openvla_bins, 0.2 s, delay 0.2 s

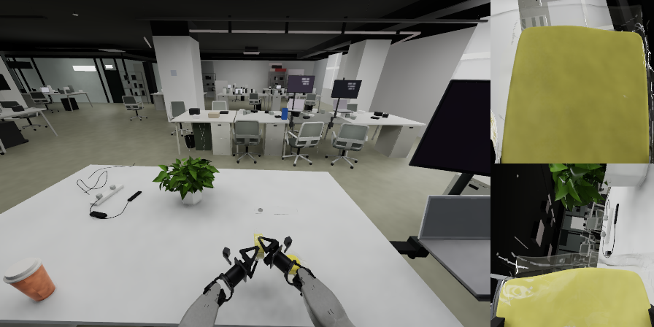R 64 347 759, -73 -42 54, -1 80 60, 67. L 46 380 721, 74 -40 54, 1 -80 -60, 90. Base. Camera 821, 1 -89 -45

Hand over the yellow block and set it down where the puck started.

129 127 128 128 128 129 74 127 129 130 129 128 126 134 128 128 128
